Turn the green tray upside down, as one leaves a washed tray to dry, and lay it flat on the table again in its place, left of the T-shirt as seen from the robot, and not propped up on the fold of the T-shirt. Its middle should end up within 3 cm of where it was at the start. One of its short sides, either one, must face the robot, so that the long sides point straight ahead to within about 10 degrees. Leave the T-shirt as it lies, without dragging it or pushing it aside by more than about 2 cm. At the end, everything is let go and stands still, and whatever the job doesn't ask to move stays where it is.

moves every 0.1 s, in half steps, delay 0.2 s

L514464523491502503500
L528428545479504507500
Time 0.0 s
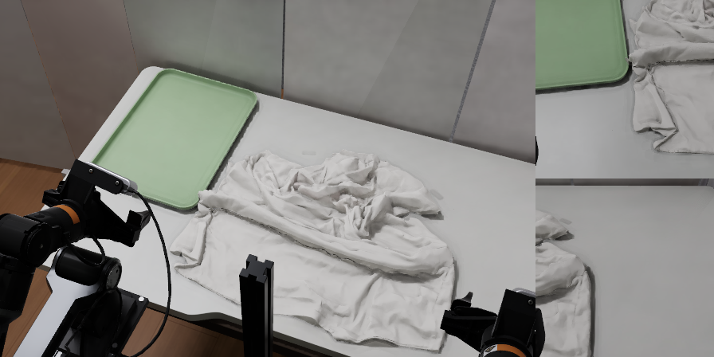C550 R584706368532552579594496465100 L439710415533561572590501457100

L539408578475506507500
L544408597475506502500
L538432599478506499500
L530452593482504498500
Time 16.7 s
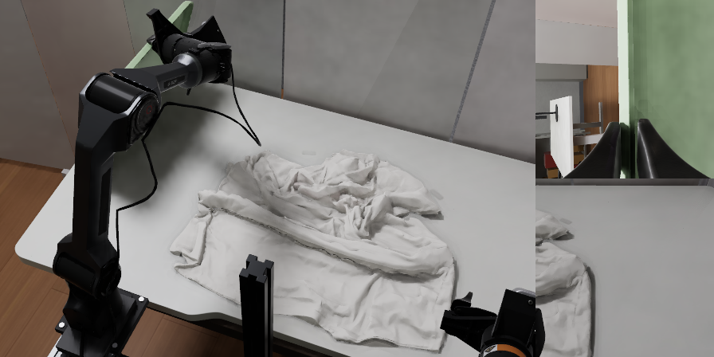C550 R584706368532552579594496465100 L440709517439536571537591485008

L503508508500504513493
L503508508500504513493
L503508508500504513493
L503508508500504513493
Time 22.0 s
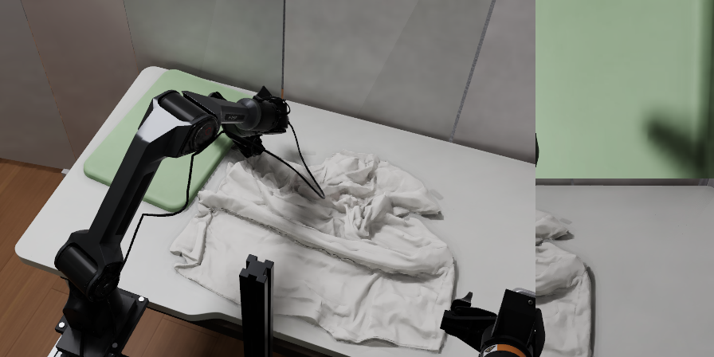C550 R584706368532552579594496465100 L471759505449568552564571471099

hold
hold
hold
hold
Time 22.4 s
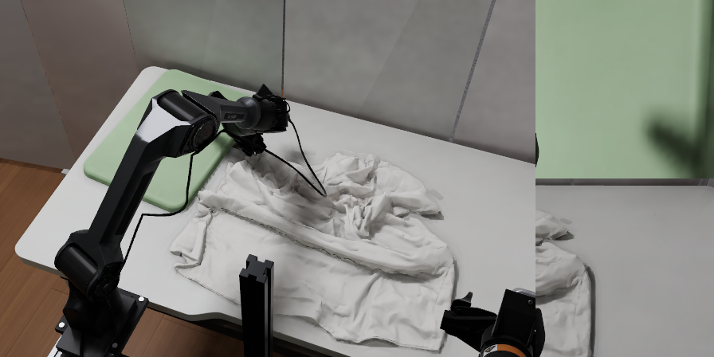C550 R584706368532552579594496465100 L471758505450569553566570472099

hold
L502476495
L506450494
L503428484
L499420477
L488422464502504489500
L477430451505508477500
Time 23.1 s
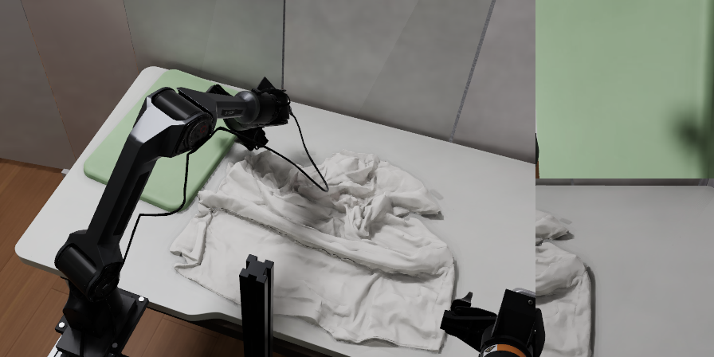C550 R584706368532552579594496465100 L472751504451569553567569472099

L470436438505510466500
L470438436508510461500
L467438435509510459500
L465438436509508459500
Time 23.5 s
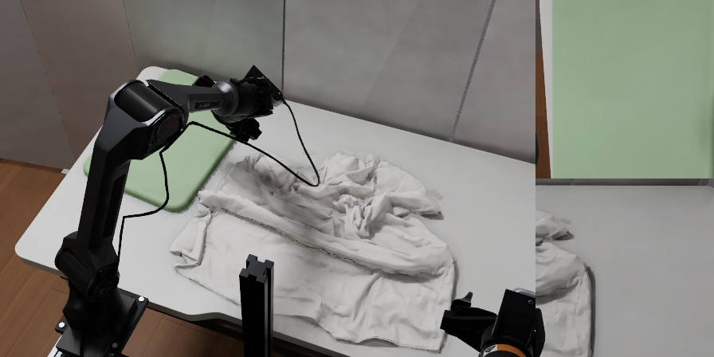C550 R584706368532552579594496465100 L470738495463573557574561470099

L465438436509508459500
L467438435509510459500
L467438433509512459500
L469436433510512461500
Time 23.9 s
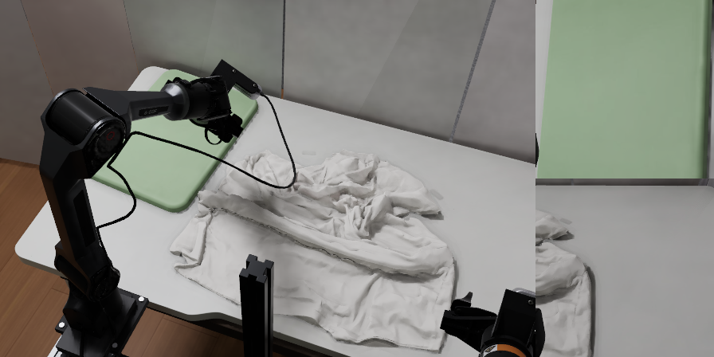C550 R584706368532552579594496465100 L463727484483576562585544470099

L481458456506510475500
L494480481504506486500
hold
hold
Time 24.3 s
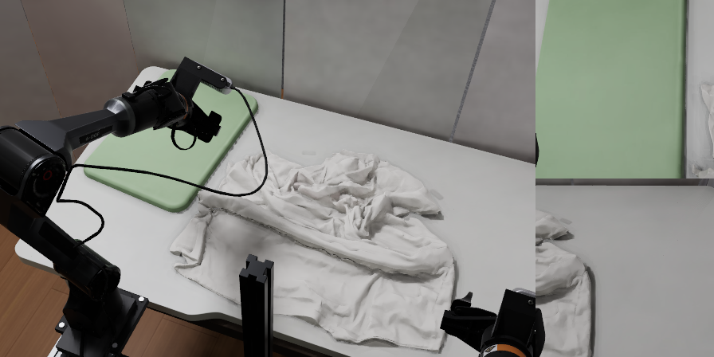C550 R584706368532552579594496465100 L458717474501575566591527468099

hold
hold
hold
hold
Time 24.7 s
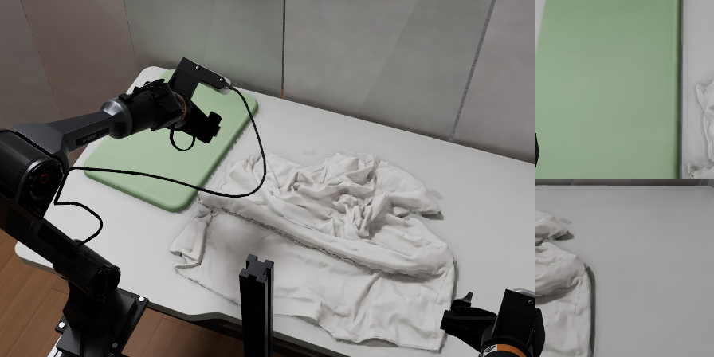C550 R584706368532552579594496465100 L459717474503575566591526467099

hold
hold
hold
hold
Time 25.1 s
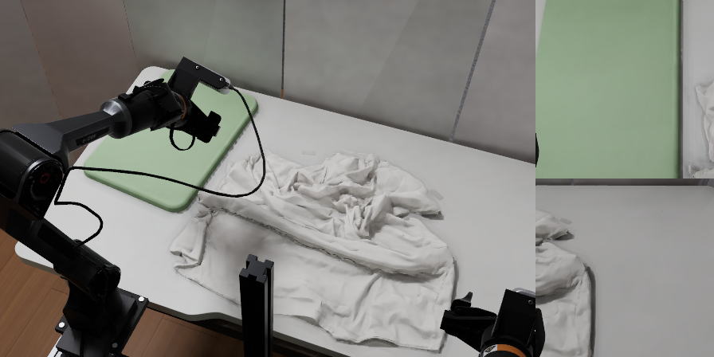C550 R584706368532552579594496465100 L459717474503575566590526467099

hold
hold
hold
hold
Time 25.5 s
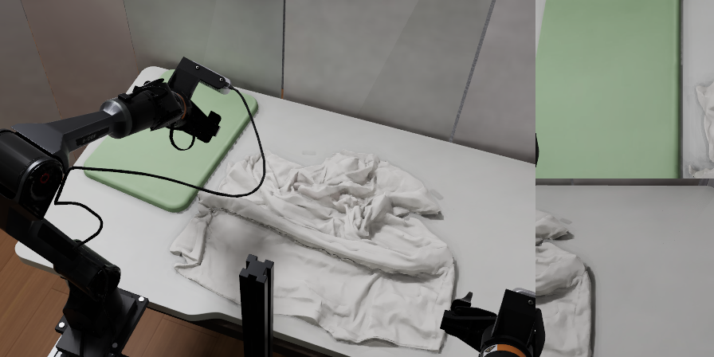C550 R584706368532552579594496465100 L459717474503575566590526467099

hold
hold
hold
hold
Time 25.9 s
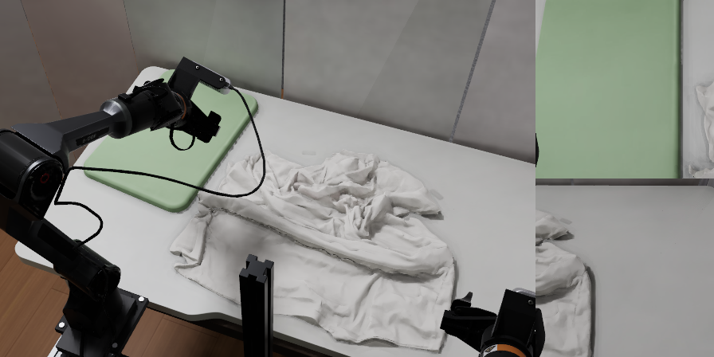C550 R584706368532552579594496465100 L459717474503575566590526467099

done
